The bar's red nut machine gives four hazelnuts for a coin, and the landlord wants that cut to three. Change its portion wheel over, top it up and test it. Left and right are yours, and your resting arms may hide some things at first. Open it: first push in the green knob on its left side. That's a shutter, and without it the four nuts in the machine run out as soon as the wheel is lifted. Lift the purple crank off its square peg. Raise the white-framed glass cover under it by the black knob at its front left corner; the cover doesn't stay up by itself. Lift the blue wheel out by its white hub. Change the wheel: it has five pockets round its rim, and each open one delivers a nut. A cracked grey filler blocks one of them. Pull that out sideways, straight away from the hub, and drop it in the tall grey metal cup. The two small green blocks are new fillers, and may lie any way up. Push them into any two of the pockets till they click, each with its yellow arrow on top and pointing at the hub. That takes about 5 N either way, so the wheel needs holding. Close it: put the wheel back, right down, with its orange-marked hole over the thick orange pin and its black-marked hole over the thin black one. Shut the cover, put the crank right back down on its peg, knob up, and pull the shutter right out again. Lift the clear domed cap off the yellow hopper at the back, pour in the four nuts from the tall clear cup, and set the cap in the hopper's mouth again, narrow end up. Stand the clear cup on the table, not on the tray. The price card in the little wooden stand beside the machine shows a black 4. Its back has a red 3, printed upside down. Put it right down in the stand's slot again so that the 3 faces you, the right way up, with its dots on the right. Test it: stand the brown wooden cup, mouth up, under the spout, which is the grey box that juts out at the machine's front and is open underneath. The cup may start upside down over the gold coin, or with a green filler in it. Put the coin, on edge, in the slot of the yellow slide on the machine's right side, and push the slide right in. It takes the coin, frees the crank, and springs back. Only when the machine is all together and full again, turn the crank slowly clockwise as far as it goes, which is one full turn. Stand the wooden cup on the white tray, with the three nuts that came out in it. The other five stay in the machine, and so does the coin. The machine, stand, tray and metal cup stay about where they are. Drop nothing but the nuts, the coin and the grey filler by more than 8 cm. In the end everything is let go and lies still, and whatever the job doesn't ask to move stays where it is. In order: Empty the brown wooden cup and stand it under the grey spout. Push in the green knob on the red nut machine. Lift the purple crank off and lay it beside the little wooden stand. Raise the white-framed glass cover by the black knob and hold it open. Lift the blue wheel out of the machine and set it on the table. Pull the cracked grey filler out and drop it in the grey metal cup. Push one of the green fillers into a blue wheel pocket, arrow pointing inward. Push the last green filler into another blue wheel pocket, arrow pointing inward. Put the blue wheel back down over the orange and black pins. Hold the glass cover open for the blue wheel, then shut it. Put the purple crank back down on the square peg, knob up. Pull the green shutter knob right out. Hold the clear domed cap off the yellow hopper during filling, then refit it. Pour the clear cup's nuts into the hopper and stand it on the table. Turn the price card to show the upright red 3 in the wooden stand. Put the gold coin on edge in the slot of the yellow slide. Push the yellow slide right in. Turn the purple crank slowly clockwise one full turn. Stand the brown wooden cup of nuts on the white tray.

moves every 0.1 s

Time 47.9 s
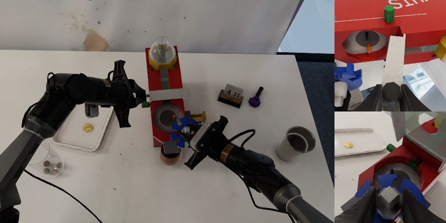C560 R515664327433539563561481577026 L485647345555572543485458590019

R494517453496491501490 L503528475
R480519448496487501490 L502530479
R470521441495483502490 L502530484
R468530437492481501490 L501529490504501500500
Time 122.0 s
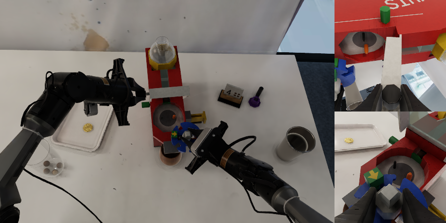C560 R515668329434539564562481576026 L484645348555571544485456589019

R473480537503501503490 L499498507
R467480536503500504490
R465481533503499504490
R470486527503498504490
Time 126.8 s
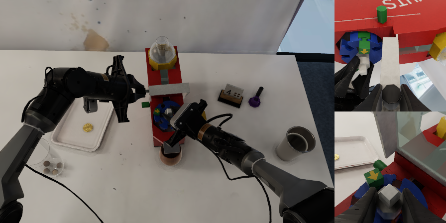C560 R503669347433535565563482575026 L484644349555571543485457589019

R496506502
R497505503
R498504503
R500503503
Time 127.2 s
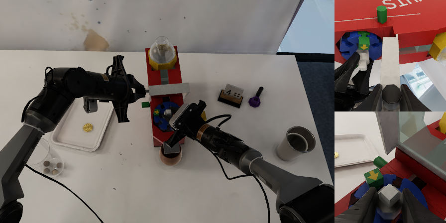C560 R502671347433536565563482575026 L484644349555571543485457589019

R500504501
R501504500
R500505499
R498506498
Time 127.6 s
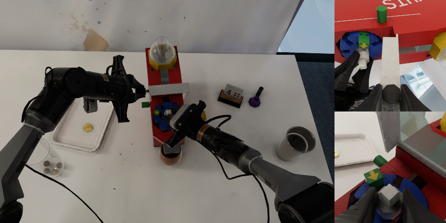C560 R503672348432535565563482576026 L484644349555571543485457589019

R497507499
R495507500
R496506502
R497505503
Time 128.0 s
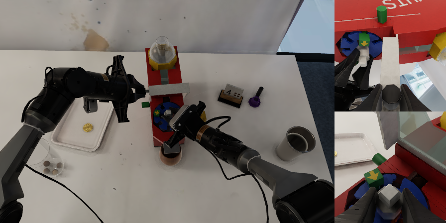C560 R502674348433535565563481575026 L484644349555571543485457589019

R499507503
R501507504
R500508502
R499509500
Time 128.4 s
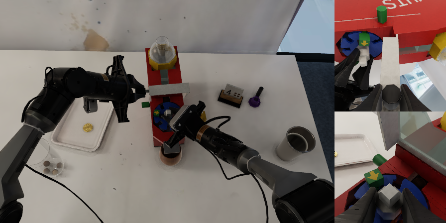C560 R502674348432534565563481576026 L484644349555571543485457589019

R499509500
R498510501
R498510501
R498510501
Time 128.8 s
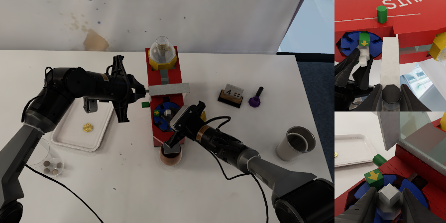C560 R502674348432533565563481576026 L484644349555571543485457589019

R498511501
R498511501
R500500500500500500490
hold
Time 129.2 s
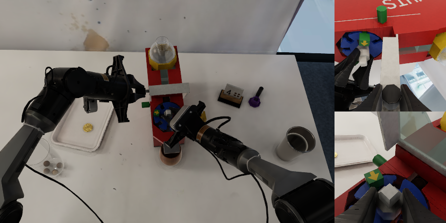C560 R502674348432533565563481575026 L484644349555571543485457589019

hold
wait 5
R500501500500500500517
R500501500500500500517
R500502500500500500511
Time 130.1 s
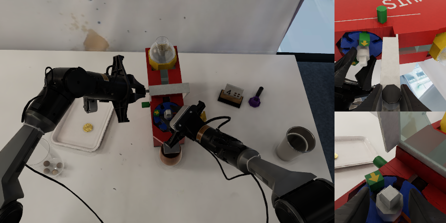C560 R502673348431532565563481576040 L484644349555571543485457589019

R500502500
R501503500
R501502500
R510492491
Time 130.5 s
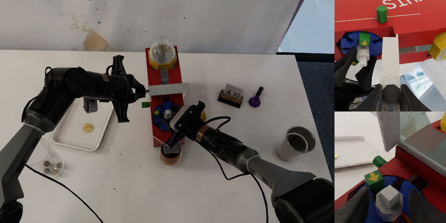C560 R502673348432532565563481575041 L484644349555571543485457589019

R519482482
R526477480499501499506
R528479481499502497506
R531492495498507495500 L501508491
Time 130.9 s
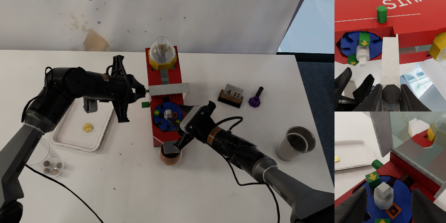C560 R509665343432532566564481574046 L484644349555571543485457589019

R534504508498512494500 L503516481
R544517525497519491500 L503525474
R552523535496524488500 L504530473
R563529541493527486500 L503533476
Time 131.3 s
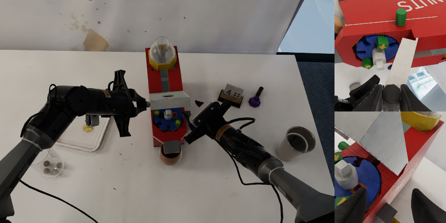C560 R520668349446537575573477564046 L484650342555571543485458589019

R568531544490529485500 L503534480
R572531541487527487500 L502535486
R573532537484525488500 L501532491503500500500
R574533532481522493500 L500528497505500500500
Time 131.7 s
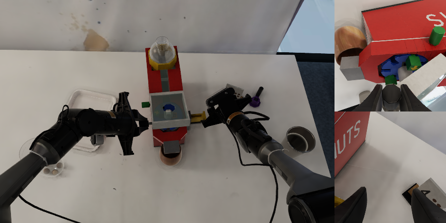C560 R545679364480555581587472540046 L485666335554574540485462591019

R573533528480519496500 L500525500506500500500
R564530520482515499500 L500522502505501499500
R549523514487507503500 L500512502504501499500
R550524513487505508500 L500509502503501499500
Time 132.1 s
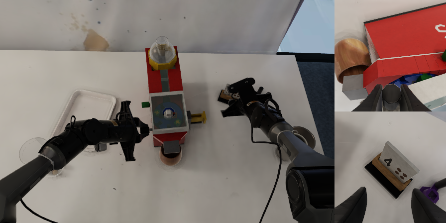C560 R565688371494569572593478529046 L485675335554573542485459590019

R553524514489503512500 L500505502
R558526514491503514500 L500505502
R549524509494500513500 L500504502
R539520507497499512500 L500504501
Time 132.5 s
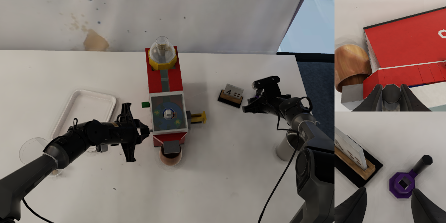C560 R583696375489574566596491526046 L485678336554573542485459590019

R524513504499498509500
R515508502500498507500 L500496499
R505503500501497505500 L500495499
R499500500500497503500 L500495499
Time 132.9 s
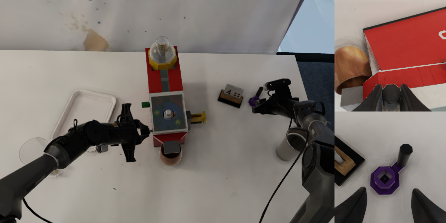C560 R592700376484573566597498526046 L485679336554572543485458590019

R496498500500498502500 L500495499
R496498500 L500495499
R496498499 L500495499
R496498499 L500495499
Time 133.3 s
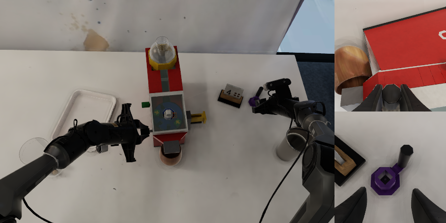C560 R591700376483573566596499526046 L485679336554572543485458590019

R497498499 L500495499
R498499499 L500495499
L500495499
L500495499
